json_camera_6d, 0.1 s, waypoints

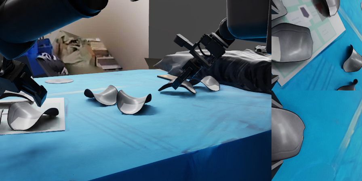R 159 -20 1209, -59 69 42, 37 -22 90, 93. L -277 25 756, 7 62 78, 94 22 -26, 107. Camera 245, 0 -98 -19
{"right": {"position": [0.159, -0.020, 1.209], "rotation": [-0.716, -0.686, 0.127, 0.373, -0.222, 0.901], "gripper": 0.093}, "left": {"position": [-0.277, 0.025, 0.756], "rotation": [0.336, -0.753, 0.566, 0.939, 0.222, -0.262], "gripper": 0.107}}

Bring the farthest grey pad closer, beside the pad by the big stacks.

{"right": {"position": [0.159, -0.016, 1.207], "rotation": [-0.717, -0.686, 0.125, 0.371, -0.224, 0.901], "gripper": 0.107}, "left": {"position": [-0.278, 0.026, 0.756], "rotation": [0.336, -0.754, 0.565, 0.939, 0.223, -0.261], "gripper": 0.107}}
